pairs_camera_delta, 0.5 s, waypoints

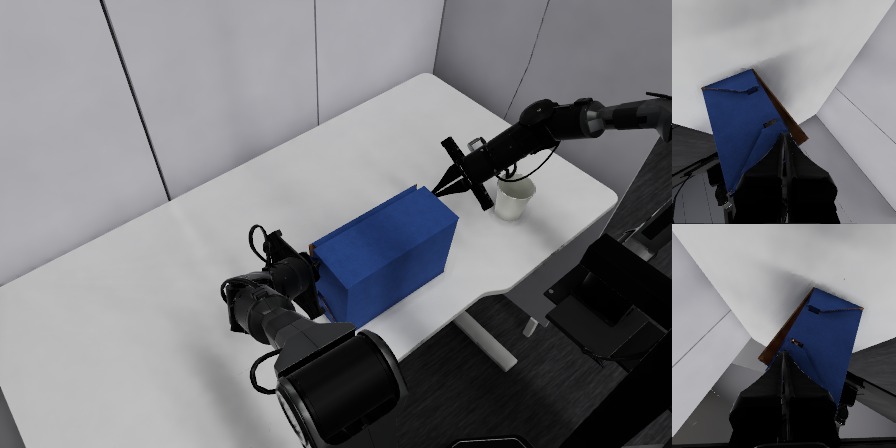R 181 -55 998, -76 49 41, 53 85 -4, 0. L -40 68 892, 32 -13 94, -49 -87 5, 0. Camera 879, 0 -64 -76

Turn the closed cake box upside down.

R: position x=-9 y=+15 z=-14 rotation rx=-2.3 ry=-2.7 rz=-1.7 | L: position x=+25 y=-3 z=+2 rotation rx=+0.1 ry=+4.5 rz=+0.8
